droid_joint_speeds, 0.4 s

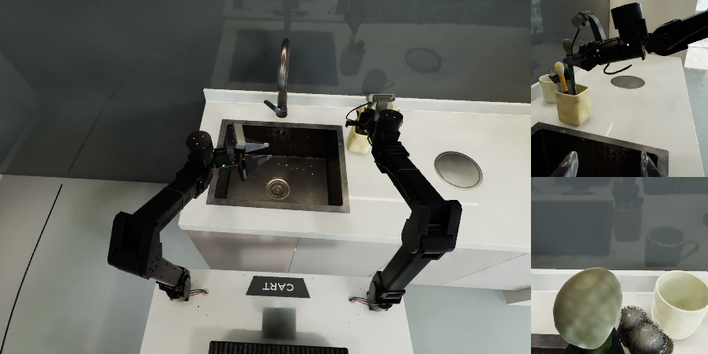R joints 2 99 76 9 3 -1, 549 -277 200, 96 2 -28, 2 -100 1, 13. L joints -15 85 54 30 62 0, 340 56 243, 23 -97 -1, -97 -23 2, 40. Camera -143 34 912, 51 2 -86, 4 -100 0

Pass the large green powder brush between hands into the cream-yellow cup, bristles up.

[-0.01, 0.11, -0.17, 0.21, -0.01, 0.00, 1.00, 0.00, 0.00, 0.00, 0.00, 0.00, 0.00, 0.53]
